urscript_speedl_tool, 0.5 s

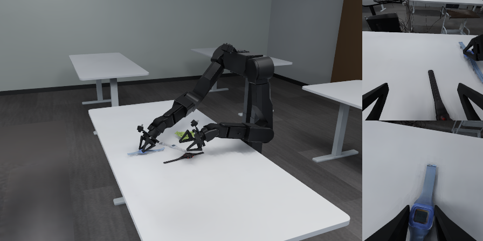R -215 772 1650, -56 74 -38, -56 0 83, 35. L 19 702 1552, -87 36 -34, -37 -3 93, 99. Camera 801, 0 34 94, 100 0 0

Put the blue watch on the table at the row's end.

speedl(in_tool([-0.006, -0.004, 0.007, 0.00, 0.00, 0.00]), a=5) # right
rq_move(255) # right
speedl(in_tool([0.000, 0.000, 0.000, 0.00, 0.00, 0.00]), a=5) # left
rq_move(2) # left
